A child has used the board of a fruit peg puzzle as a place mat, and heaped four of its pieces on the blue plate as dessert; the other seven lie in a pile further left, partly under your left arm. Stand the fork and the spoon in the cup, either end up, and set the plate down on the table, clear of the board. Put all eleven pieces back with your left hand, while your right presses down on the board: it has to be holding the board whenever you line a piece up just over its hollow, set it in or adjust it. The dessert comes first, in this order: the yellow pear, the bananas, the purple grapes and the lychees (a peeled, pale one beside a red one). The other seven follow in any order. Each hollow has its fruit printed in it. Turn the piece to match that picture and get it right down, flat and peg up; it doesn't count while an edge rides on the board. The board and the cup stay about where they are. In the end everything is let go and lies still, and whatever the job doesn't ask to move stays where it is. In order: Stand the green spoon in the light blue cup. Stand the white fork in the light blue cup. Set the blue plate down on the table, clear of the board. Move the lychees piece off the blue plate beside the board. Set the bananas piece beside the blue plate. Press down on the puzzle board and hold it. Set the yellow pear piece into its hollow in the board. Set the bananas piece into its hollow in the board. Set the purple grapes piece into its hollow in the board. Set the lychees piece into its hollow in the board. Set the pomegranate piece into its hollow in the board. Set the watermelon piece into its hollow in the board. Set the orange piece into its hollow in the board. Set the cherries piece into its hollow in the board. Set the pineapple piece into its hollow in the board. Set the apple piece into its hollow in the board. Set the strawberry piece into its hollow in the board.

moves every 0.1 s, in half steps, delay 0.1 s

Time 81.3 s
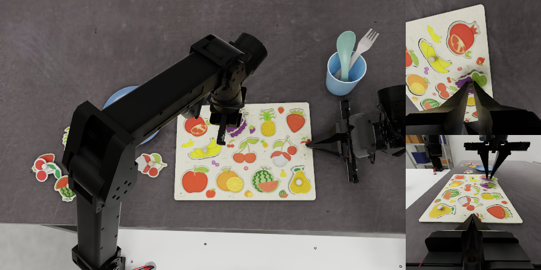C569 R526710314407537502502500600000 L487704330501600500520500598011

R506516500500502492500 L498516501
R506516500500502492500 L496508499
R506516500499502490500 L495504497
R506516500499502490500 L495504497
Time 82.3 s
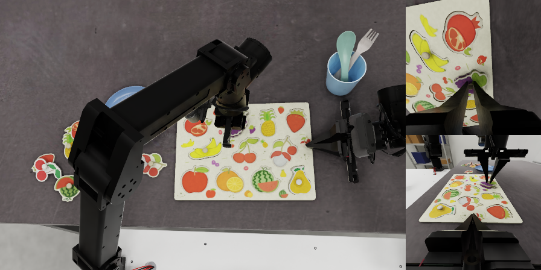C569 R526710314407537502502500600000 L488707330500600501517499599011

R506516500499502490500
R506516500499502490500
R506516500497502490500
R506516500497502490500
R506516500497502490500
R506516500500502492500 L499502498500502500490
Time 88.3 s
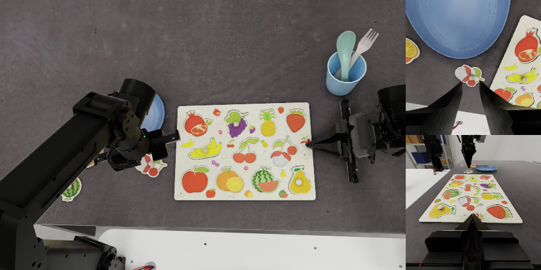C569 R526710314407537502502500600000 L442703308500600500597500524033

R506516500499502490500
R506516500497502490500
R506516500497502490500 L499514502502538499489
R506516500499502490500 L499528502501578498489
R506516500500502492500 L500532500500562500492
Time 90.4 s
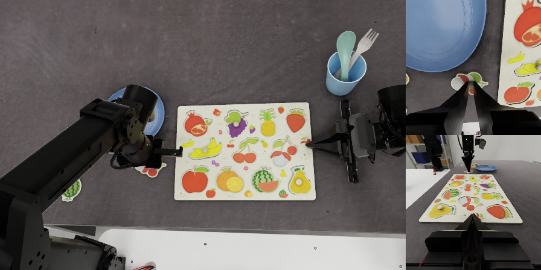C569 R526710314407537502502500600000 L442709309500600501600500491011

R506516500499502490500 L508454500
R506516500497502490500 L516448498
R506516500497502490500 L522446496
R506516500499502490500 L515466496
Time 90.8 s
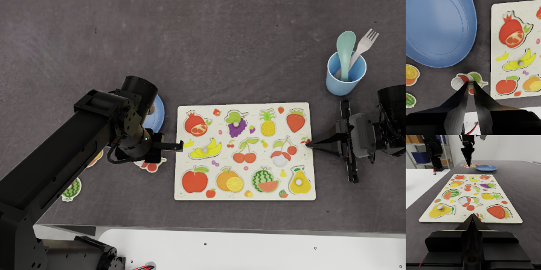C569 R526710314407537502502500600000 L444701309501600502599500490011

R506516500500502492500 L505488495
R506516500500502492500 L499498496
R506516500499502490500
R506516500499502490500
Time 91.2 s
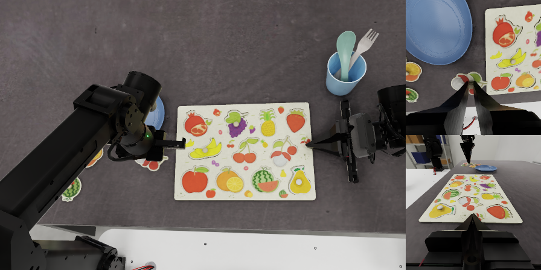C569 R526710314407537502502500600000 L445698309500600501600500490011

R506516500499502490500
R506516500497502490500
R506516500497502490500
R506516500499502490500
R506516500500502492500
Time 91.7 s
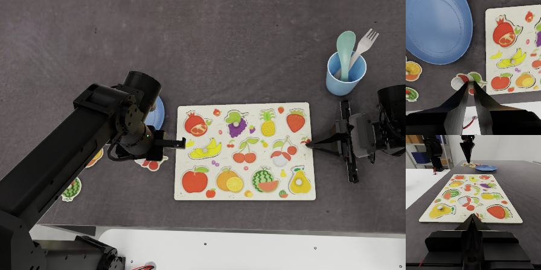C569 R526710314407537502502500600000 L445698309500600501600500491011

R506516500500502492500
R506516500500502492500
R506516500499502490500
R506516500497502490500 L552500503500478500490
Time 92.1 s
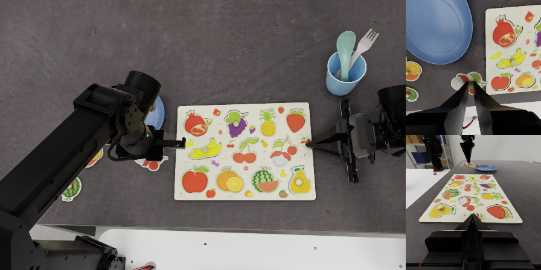C569 R526710314407537502502500600000 L445698309500600501600500491011

R506516500497502490500 L605502506500458500490
R506516500499502490500 L630504507502432499490
R506516500500502492500 L631504509501414498490
R506516500500502492500 L629502510501404498490
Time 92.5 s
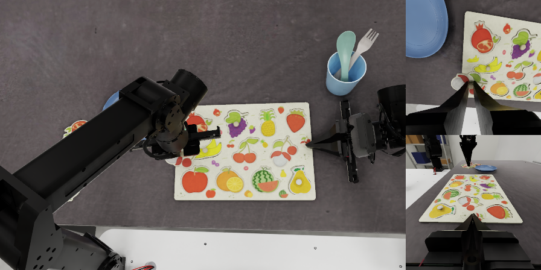C569 R526710314407537502502500600000 L461698310500600500599500510011

R506516500500502492500 L629502510499398498490
R506516500499502490500 L626504508499396498490
R506516500497502490500 L623504505498394501490
R506516500497502490500 L611512504498412501490
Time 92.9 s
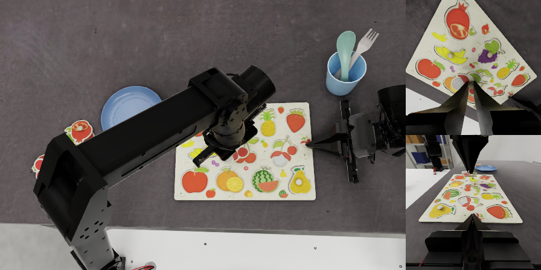C569 R526710314407537502502500600000 L491698312503600502571497570011

R506516500499502490500 L598520503499428502490
R506516500500502492500 L575532503499450504490
R506516500500502492500 L559540503499468504490
R506516500499502490500 L526538504499484504490
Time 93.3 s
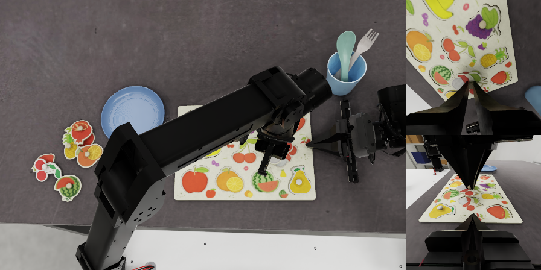C569 R526710314407537502502500600000 L511702313503600501539497592011

R506516500499502490500 L501534504499492504490
R506516500497502490500 L493520504
R506516500497502490500 L493514504
R506516500499502490500 L492510502
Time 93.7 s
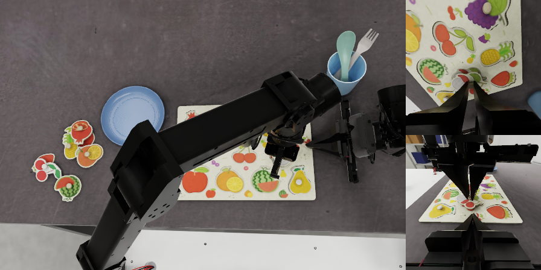C569 R526710314407537502502500600000 L514706313503600501534498594011

R506516498500502492500 L492508502
R506516500500502492500 L492508502
R506516500497502490500 L490508503
R506516500497502490500 L492506502
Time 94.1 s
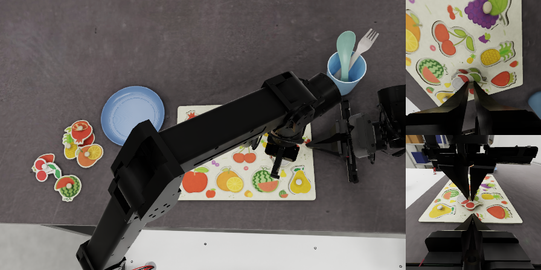C569 R526710314407537502502500600000 L514706313503600501534498594011

R506516498497502490500 L494504502
R506516500500502492500 L496502501
R506516500499502490500
R506516500499502490500
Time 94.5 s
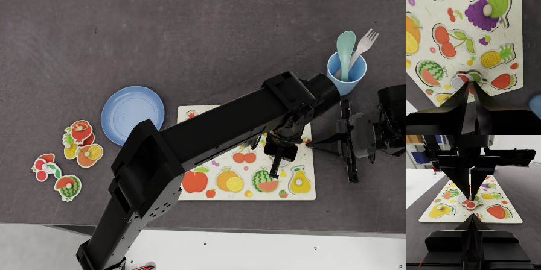C569 R526710314407537502502500600000 L513707313502600501534498594011

R506516500497502490500
R506516500497502490500
R506516500499502490500 L500502500500502500490
R506516498500502492500 L500504500500504500490
R506516500500502492500 L499506498
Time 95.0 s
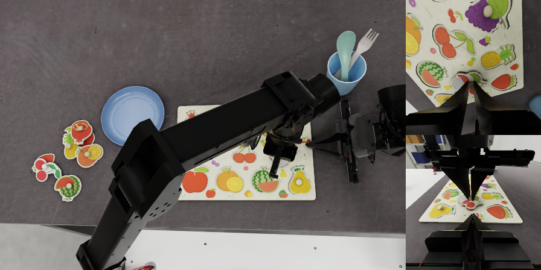C569 R526710314407537502502500600000 L513707313501600501533499594011

R506516500497502490500 L500506500
R506516500497502490500 L502506501
R506516500497502490500 L504506501
R506516500500502492500 L502508501
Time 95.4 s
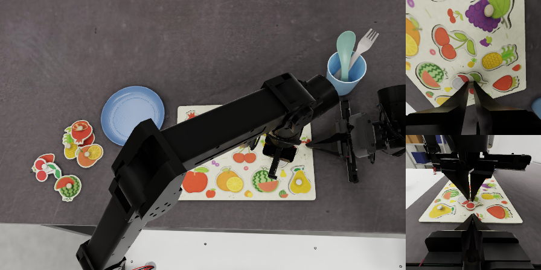C569 R526710314407537502502500600000 L513708313501600501534499594011

R506516500500502492500 L502508501
R506516500500502492500 L502506501
R506516500497502490500 L502502501
R506516500497502490500 L502502501
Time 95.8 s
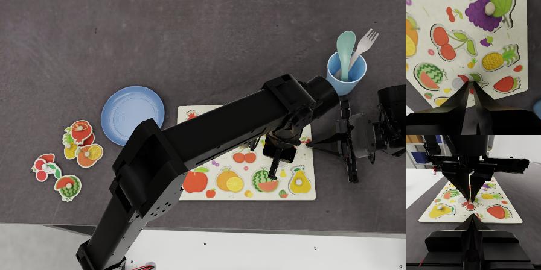C569 R526710314407537502502500600000 L513709313501600501534499594011

R506516498497502490500 L502502501
R506516500500502492500
R506516500500502492500
R506516500500502492500
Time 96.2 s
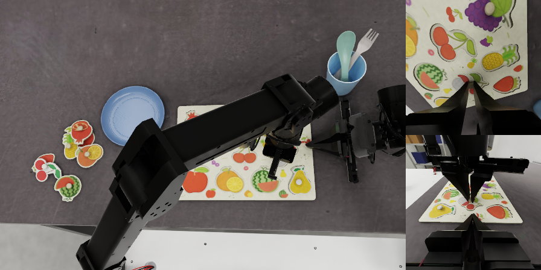C569 R526710314407537502502500600000 L513709313501600501535499594011

R506516500497502490500
R506516500497502490500
R506516500497502490500
R506516500500502492500
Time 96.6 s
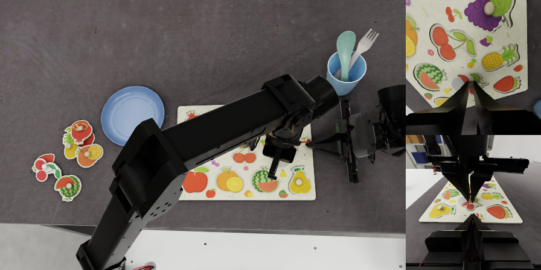C569 R526710314407537502502500600000 L513709313501600501535499594011

R506516500500502492500
R506516500500502492500
R506516500499502490500 L502502499502500499514
R506516500499502490500 L502502501502500499505
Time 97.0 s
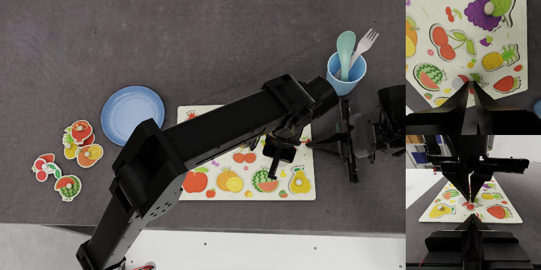C569 R526710314407537502502500600000 L513709313501600501535499594012

R506516500497502490500
R506516500497502490500 L497496497
R506516498499502490500 L497498497
R506516500500502492500 L497498497
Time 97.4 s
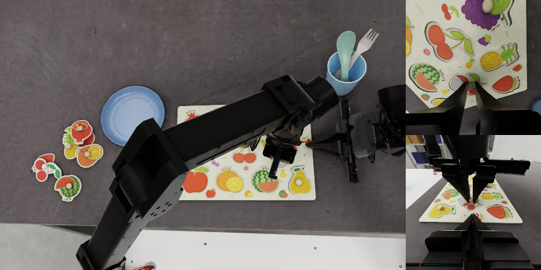C569 R526710314407537502502500600000 L513710314502600502535497594016

R506516500498502492500 L497498497
R506516500497502490500 L497496497499500502504
R506516500497502490500 L497496497
R506516500499502490500 L499488498500500500506
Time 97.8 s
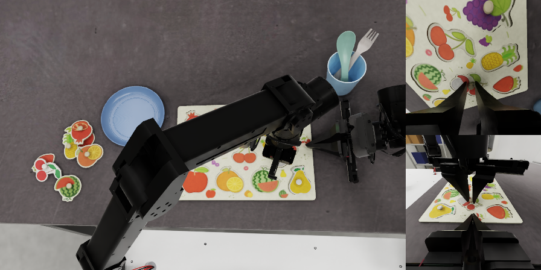C569 R526710314407537502502500600000 L513710313501600501535498594018

R506516500499502490500 L502482501
R506516500499502490500 L490454503
R506516500499502490500 L477430506499498498500
R506516500499502490500 L435432513496496499500
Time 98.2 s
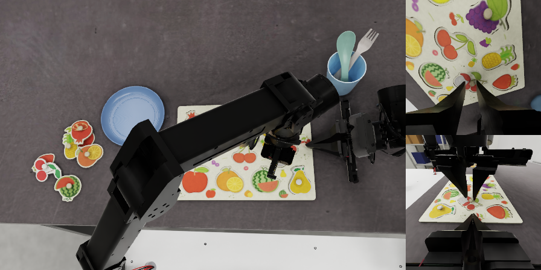C569 R526710314407537502502500600000 L512705313501600501535498594022

R506516500499502490500 L399448518492496502500
R506516500499502490500 L379474519490498503506
R506516500500502492500 L378490517490500501506
R506516500500502492500 L381498519489500499506
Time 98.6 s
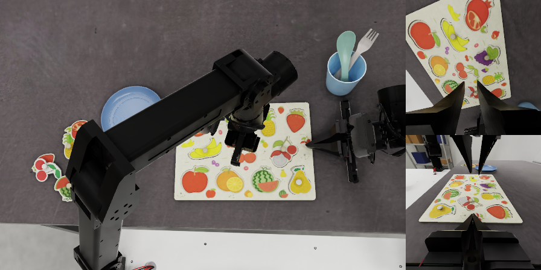C569 R526710314407537502502500600000 L492696317499600497531503595026

R506516500500502492500 L384498522491500498500
R506516500497502490500 L382496523491500498505
R506516500497502490500 L381496521491500498500
R506516500499502490500 L378496517492496500500
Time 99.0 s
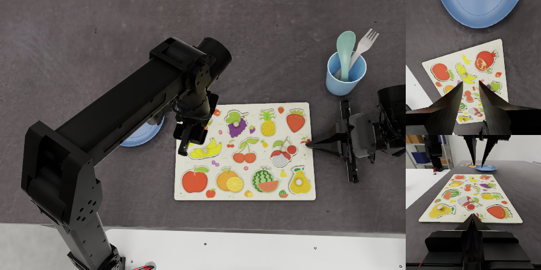C569 R526710314407537502502500600000 L468696321498600491528509596032

R506516500499502490500 L380496517492492500500
R506516500500502492500 L378496517492488502500
R506516498500502492500 L376498518493486504500
R506516500499502490500 L375498518493484504500
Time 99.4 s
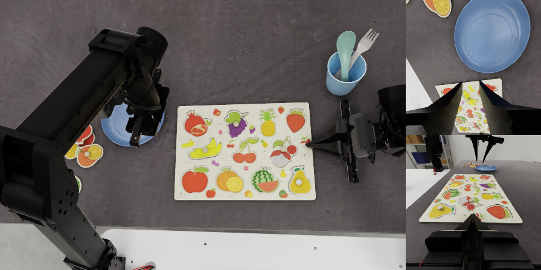C569 R526710314407537502502500600000 L444696325498599486520514597033

R506516500497502490500 L375498518491484504500
R506516500497502490500 L377496520493484506500
R506516498497502490500 L379498519493486506500
R506516500497502490500 L389508517493488504500
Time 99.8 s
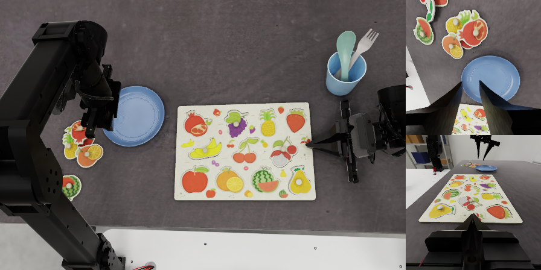C569 R526710314407537502502500600000 L423696328498598481508520598033

R506516500497502490500 L399520516495488503500
R506516500499502490500 L423528512497492503500
R506516500500502492500 L437532510499494504500
R506516500500502492500 L465518509
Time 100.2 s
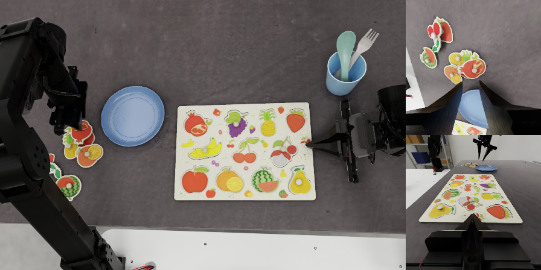C569 R526710314407537502502500600000 L402701331497597475498525597033

R506516500500502492500 L486504508
R506516500499502490500 L498496507
R506516500499502490500 L497498505
R506516500497502490500 L497498505
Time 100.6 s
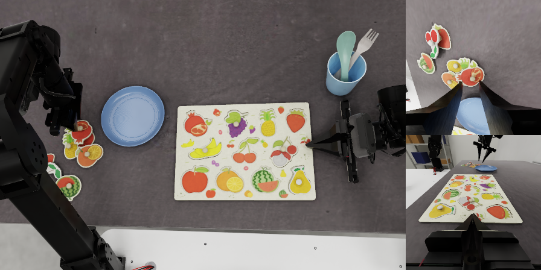C569 R526710314407537502502500600000 L400703331497597475496525597033

R506516500497502490500 L497498505
R506516500499502490500 L499498502
R506516500500502492500
R506516500500502492500
R506516500500502492500
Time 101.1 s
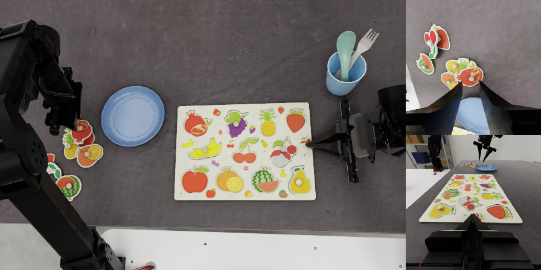C569 R526710314407537502502500600000 L399703332496597476497524597033

R506516500499502490500
R506516500497502490500
R506516500497502490500
R506516500499502490500 L499512498500500500489
R506516500500502492500 L499524496498500501489
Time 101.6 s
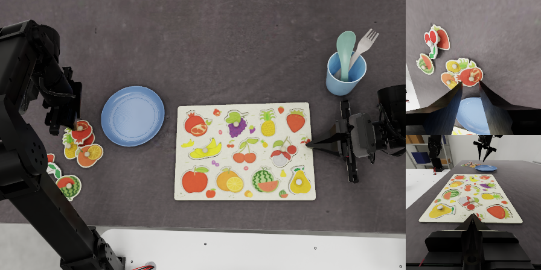C569 R526710314407537502502500600000 L399702332496597476497524597033

R506516500500502492500 L498528494498500501493
R506516500499502490500 L498526494
R506516500497502490500 L499520496
R506516500497502490500 L497516497
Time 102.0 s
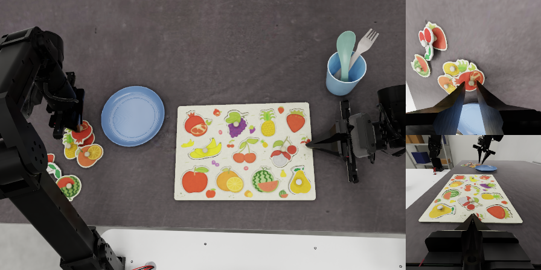C569 R526710314407537502502500600000 L399707331496597476497524597022

R506516500499502490500 L499510496
R506516498500502492500 L499506498
R506516500500502492500 L499504498
R506516500497502490500
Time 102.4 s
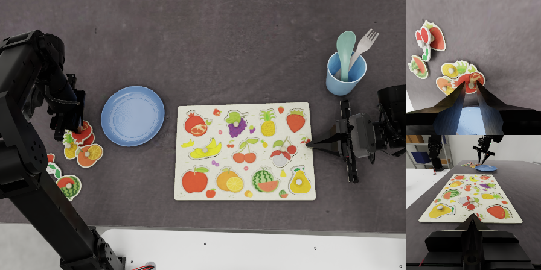C569 R526710314407537502502500600000 L399708330496597476497524597022

R506516500497502490500
R506516500497502490500 L499504498500498500478
R506516498500502492500 L500502500500498500478
R506516498500502492500 L500502500500500500490
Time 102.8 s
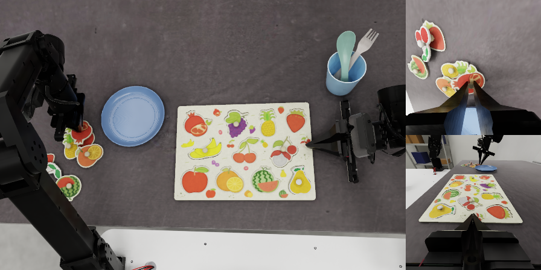C569 R526710314407537502502500600000 L399708330496597476497524597011

R506516500497502490500 L500502500500500500490
R506516500497502490500 L500500500500500500490
R506516500497502490500 L501494502
R506516500497502490500 L501486504
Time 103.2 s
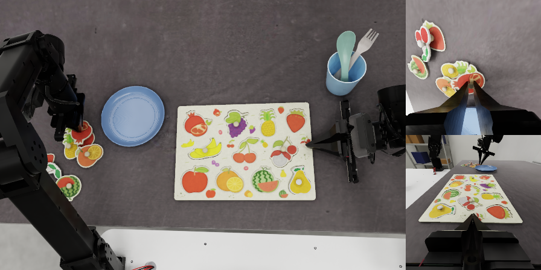C569 R526710314407537502502500600000 L399708330496597476497524597011

R506516500498502492500 L505470505506500498490
R506516498500502492500 L509458504512500497490
R506516500500502492500 L519448501531500494490
R506516500497502490500 L530450494545500490490
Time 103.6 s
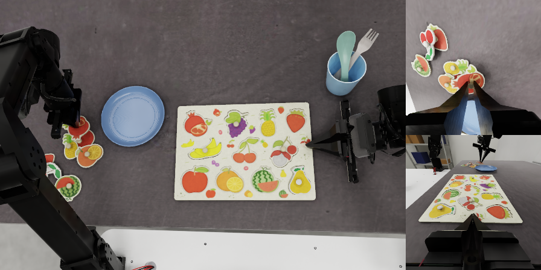C569 R526710314407537502502500600000 L400703331496598482497518598011

R506516500497502490500 L521468503535500491490
R506516500497502490500 L509488512515502496490
R506516498499502490500 L504500507
R506516498499502490500 L503498503
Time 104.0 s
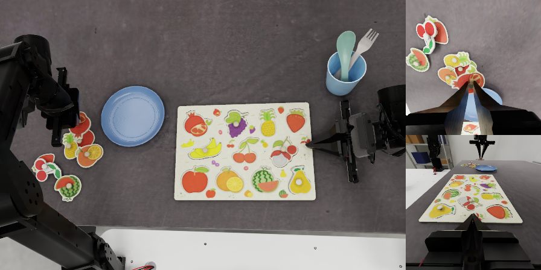C569 R526710314407537502502500600000 L402698330499600499496501600011

R506516500499502490500 L503496503
R506516500498502492500 L503496503
R506516500498502492500 L503496503
R506516500498502492500 L503498503
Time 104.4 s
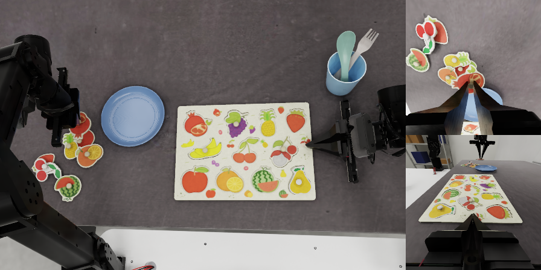C569 R526710314407537502502500600000 L402698330499600498497502600011

R506516500497502490500 L502498501
R506516500497502490500
R506516498499502490500
R506516498499502490500
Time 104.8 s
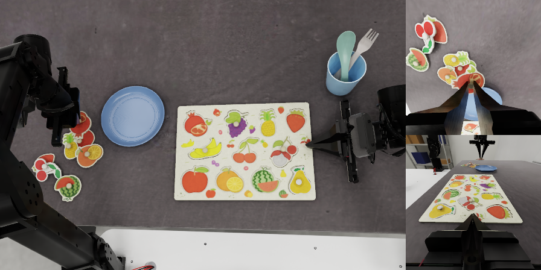C569 R526710314407537502502500600000 L403698331499600499497501600011

R506516500499502490500
R506516500497502490500
R506516500497502490500
R506516500498502492500 L539500500500544500490
